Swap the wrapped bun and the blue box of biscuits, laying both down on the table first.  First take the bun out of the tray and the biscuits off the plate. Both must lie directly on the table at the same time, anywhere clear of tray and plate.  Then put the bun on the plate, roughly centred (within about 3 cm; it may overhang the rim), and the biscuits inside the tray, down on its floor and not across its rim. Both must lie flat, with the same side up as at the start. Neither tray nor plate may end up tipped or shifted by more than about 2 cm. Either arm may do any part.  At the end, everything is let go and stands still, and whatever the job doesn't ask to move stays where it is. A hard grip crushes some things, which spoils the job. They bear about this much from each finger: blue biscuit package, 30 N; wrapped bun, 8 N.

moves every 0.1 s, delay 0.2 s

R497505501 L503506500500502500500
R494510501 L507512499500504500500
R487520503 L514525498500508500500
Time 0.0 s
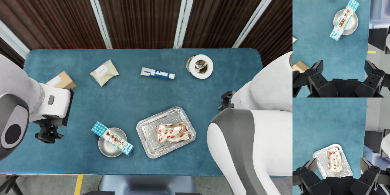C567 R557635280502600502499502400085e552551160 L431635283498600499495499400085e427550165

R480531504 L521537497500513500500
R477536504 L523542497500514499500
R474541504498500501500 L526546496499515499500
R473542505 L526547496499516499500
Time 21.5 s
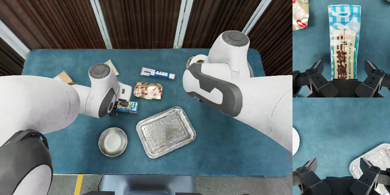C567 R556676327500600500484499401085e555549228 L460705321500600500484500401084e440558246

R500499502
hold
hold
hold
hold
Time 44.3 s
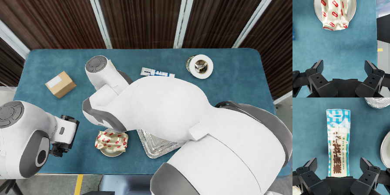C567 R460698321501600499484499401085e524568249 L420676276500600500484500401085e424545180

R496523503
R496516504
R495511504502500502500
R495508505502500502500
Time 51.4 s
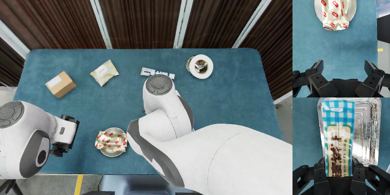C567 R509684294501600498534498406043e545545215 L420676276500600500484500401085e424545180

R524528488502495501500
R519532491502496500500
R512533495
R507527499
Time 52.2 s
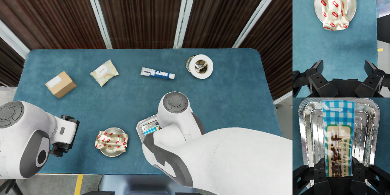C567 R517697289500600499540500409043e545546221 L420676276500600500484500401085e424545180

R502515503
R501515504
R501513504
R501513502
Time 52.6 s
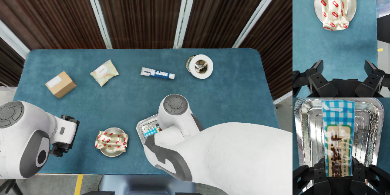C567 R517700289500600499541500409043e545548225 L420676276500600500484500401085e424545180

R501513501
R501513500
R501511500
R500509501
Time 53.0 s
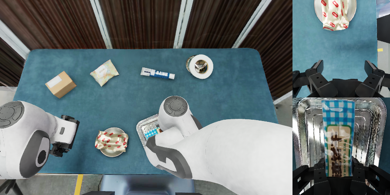C567 R518702288500600499541500409043e545548227 L420676276500600500484500401085e424545180

R500506501
R500505501
R499504502
R499504502
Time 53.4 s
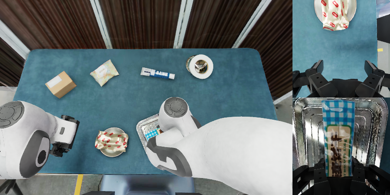C567 R518703288500600499541499409043e545549228 L420676276500600500484500401085e424545180

R499504501
R499503500
hold
R499500500500500500540
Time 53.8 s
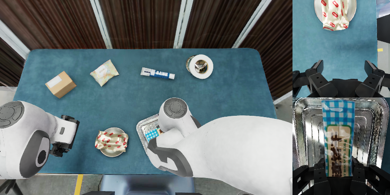C567 R518704288500600500540500408043e544549229 L420676276500600500484500401085e424545180

R500499501500500500540
R500499501500500500538
R500499500500500500529
R501499500499500500520
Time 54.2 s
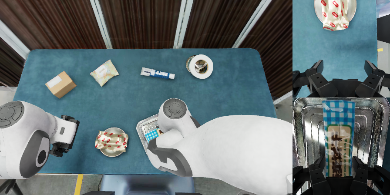C567 R518704289500600500540500408065e544550230 L420676276500600500484500401085e424545180

R501500499499500500511
R501500499
R501500499
hold
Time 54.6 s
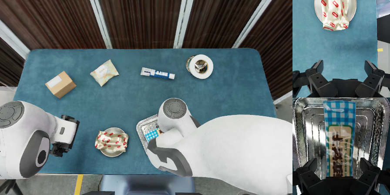C567 R517704289500600501540500408085e544550230 L420676276500600500484500401085e424545180

hold
hold
hold
hold
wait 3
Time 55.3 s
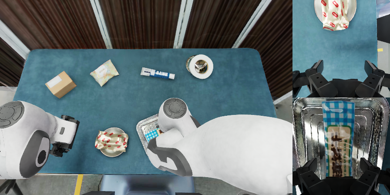C567 R518705289500600500539500408085e544550230 L420676276500600500484500401085e424545180

hold
hold
hold
hold
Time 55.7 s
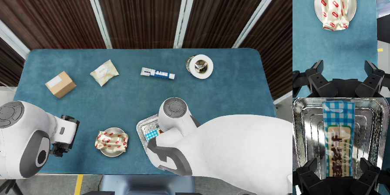C567 R518704289500600500539500408085e544550230 L420676276500600500484500401085e424545180

R500494500
R500489500
R500477500
R501466500
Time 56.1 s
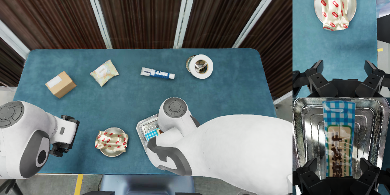C567 R517704289500600499540499408085e544549228 L420676276500600500484500401085e424545180

R501449500
R502435499
R503433498
R503435497
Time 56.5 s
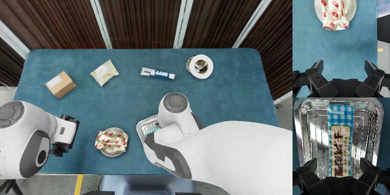C567 R517692289500600498540498408085e546546217 L420676276500600500484500401085e424545180

R504450496
R503465495
R502481495
R501491495
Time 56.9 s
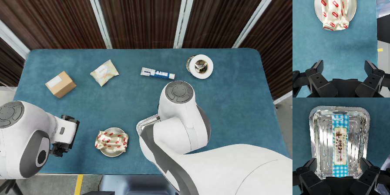C567 R517678290500600499540499408085e547543205 L420676276500600500484500401085e424545180

R501497495
R501499496
R501499496
R501499496
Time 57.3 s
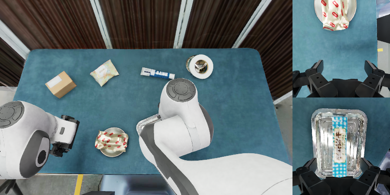C567 R518676289500600499540499408085e548543201 L420676276500600500484500401085e424545180

R501499496
R500499497
R500499497
hold
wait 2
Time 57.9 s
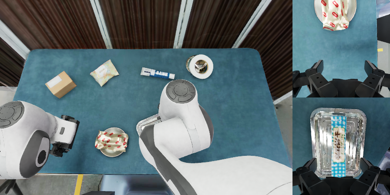C567 R517676288500600499540499408085e548543200 L420676276500600500484500401085e424545180

hold
hold
hold
hold
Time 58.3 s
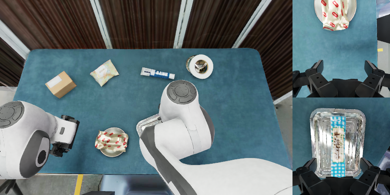C567 R518676288500600500540500408085e548543200 L420676276500600500484500401085e424545180

hold
hold
hold
hold
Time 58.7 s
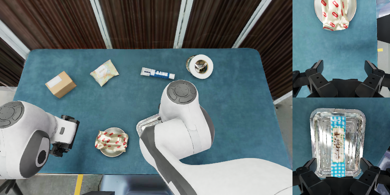C567 R518676288500600500540500408085e548543200 L420676276500600500484500401085e424545180

hold
hold
hold
hold
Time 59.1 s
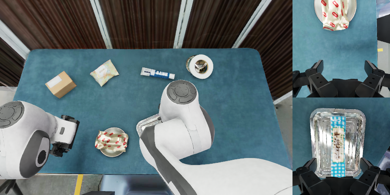C567 R518676288500600500540500408085e548543200 L420676276500600500484500401085e424545180

hold
hold
hold
hold
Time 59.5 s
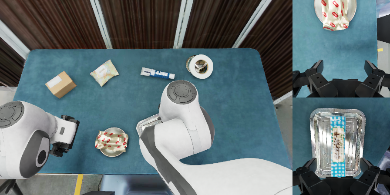C567 R518676288500600500540500408085e548543200 L420676276500600500484500401085e424545180

done
